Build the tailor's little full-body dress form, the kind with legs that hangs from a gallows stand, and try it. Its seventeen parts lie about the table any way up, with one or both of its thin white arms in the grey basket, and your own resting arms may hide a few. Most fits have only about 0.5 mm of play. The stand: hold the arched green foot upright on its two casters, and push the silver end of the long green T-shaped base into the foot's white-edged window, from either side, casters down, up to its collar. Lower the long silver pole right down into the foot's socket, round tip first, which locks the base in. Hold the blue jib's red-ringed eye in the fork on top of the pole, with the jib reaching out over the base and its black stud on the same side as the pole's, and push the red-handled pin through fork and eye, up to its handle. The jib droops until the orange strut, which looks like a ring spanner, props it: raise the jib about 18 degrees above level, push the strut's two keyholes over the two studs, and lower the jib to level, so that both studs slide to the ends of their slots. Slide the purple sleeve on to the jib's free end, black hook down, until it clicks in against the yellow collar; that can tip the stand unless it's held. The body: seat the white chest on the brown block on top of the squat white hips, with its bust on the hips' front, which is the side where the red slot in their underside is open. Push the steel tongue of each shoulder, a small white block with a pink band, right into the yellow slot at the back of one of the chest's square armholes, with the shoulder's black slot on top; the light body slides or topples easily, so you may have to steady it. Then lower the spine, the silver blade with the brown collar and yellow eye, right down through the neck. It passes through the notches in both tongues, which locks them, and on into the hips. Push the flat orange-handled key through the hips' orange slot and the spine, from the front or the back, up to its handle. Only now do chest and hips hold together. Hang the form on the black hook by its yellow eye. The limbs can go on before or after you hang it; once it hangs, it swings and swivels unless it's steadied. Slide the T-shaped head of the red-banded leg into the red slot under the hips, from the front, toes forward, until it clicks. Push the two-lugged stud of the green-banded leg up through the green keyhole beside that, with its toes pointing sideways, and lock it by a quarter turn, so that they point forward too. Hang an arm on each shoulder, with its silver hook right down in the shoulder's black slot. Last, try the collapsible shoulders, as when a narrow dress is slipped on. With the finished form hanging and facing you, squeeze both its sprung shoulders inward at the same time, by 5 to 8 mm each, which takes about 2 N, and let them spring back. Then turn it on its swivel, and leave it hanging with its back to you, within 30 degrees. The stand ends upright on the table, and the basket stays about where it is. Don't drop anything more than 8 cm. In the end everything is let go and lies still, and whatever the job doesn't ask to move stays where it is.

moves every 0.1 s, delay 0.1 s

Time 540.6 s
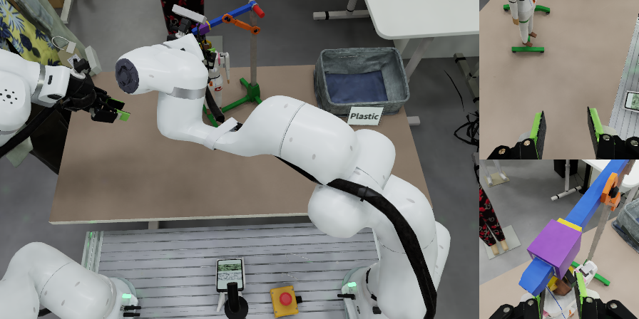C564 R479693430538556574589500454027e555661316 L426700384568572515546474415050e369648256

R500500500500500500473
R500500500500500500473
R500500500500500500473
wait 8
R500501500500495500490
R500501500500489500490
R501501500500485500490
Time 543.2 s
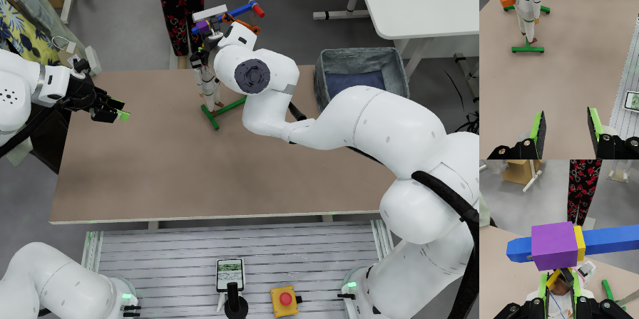C564 R479692431460556573588500548026e585643306 L426700384568572515546474415050e369648256

R499501497499484499490
R500502498499488499490
R500501499500489499490
R500501499501491500490
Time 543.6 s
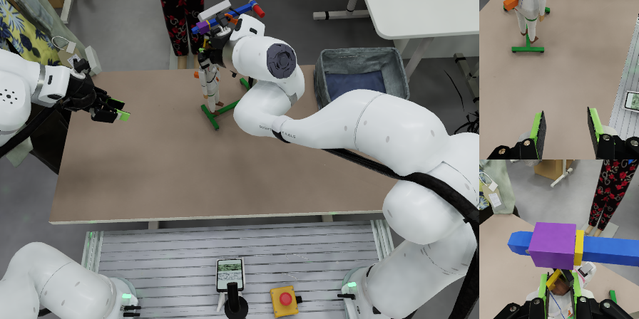C564 R479692431447556564577499564026e586643306 L426700384568572515546474415050e369648256

R499502498500489500490
R499502498500487500490
R499501499499485500490
R499501499499490500490
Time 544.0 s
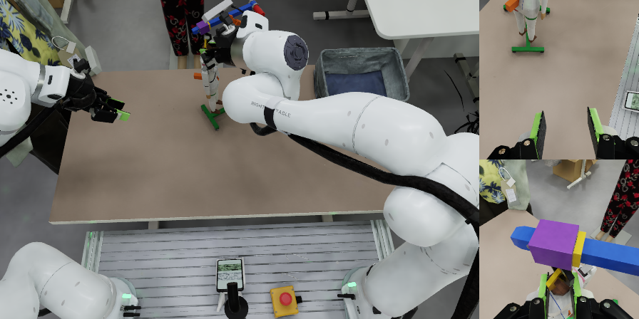C564 R479692430437556555565499576026e586643306 L426700384568572515546474415050e369648256

R499501500499496500490
R498502500
R498502500
hold
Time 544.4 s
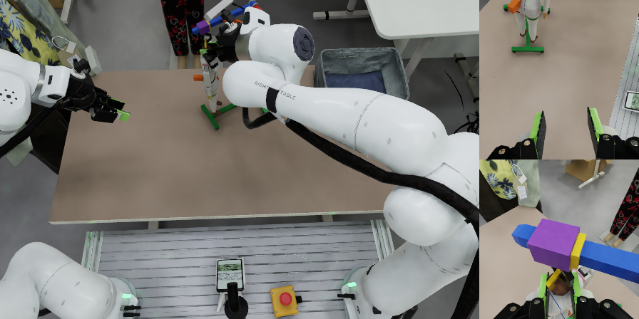C564 R479692430435556552563500578026e586643306 L426700384568572515546474415050e369648256

hold
R500501500500500499515
R500501500500500500515
R500501500500500500515
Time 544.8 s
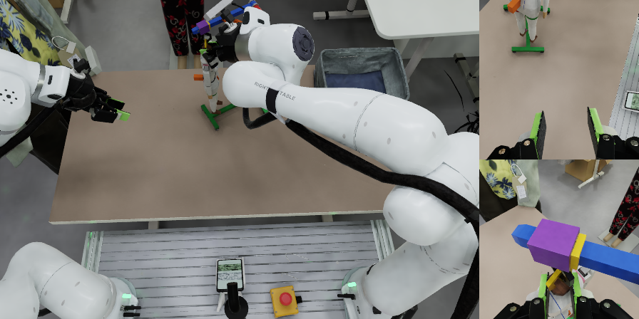C564 R479693430436556552563500578033e585643306 L426700384568572515546474415050e369648256

R499500499500500500508
R498498498
hold
hold
